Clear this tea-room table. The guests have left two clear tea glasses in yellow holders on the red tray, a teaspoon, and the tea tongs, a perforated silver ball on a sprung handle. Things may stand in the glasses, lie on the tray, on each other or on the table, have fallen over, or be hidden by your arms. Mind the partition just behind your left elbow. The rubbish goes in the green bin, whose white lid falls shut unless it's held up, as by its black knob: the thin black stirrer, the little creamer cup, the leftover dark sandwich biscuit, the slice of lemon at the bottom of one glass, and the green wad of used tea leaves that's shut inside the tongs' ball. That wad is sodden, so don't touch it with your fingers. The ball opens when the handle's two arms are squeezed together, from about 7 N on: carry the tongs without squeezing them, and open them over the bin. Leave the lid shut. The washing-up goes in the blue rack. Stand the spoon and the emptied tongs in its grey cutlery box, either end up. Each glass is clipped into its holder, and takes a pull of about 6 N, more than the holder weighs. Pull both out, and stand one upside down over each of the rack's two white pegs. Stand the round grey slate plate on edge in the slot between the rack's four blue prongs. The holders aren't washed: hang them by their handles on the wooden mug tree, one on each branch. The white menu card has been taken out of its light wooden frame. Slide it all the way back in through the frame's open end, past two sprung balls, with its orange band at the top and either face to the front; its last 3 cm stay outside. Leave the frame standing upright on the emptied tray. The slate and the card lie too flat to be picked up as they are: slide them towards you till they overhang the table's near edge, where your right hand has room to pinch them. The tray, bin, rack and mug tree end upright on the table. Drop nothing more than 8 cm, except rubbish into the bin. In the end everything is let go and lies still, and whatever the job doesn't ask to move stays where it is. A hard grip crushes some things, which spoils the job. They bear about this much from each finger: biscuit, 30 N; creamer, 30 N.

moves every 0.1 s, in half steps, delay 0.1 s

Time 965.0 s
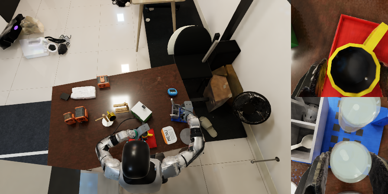C563 R570765352498584555600501502044e568716288 L499779320558579521534500406053e436737292

R498506498 L500500502502500500490
R498506500 L500500502502500500490
R498504500 L500500502502500500490
R500504500498498500515
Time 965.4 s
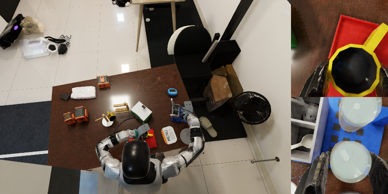C563 R570765352498584554600501502044e568716288 L499779320558579521534500406053e436737292

R500500500498498500515
R500500500498500500511
hold
hold
